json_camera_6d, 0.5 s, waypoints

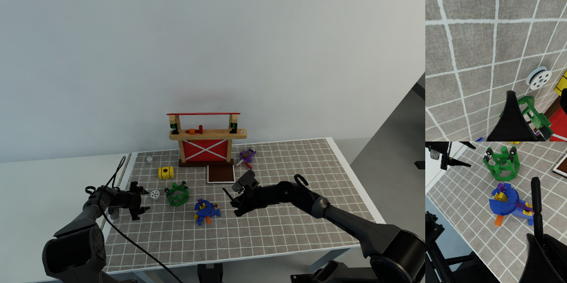R 79 214 762, -59 31 74, 64 -38 67, 7. L -279 247 903, 31 26 91, -16 -93 32, 52. Camera 889, 0 -67 -75
{"right": {"position": [0.079, 0.214, 0.762], "rotation": [-0.494, -0.869, -0.029, 0.637, -0.385, 0.668], "gripper": 0.007}, "left": {"position": [-0.279, 0.247, 0.903], "rotation": [-0.938, 0.244, 0.247, -0.158, -0.934, 0.320], "gripper": 0.052}}

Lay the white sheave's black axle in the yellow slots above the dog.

{"right": {"position": [0.079, 0.214, 0.762], "rotation": [-0.494, -0.869, -0.028, 0.637, -0.384, 0.668], "gripper": 0.000}, "left": {"position": [-0.280, 0.228, 0.913], "rotation": [-0.551, 0.808, 0.208, -0.674, -0.578, 0.461], "gripper": 0.055}}
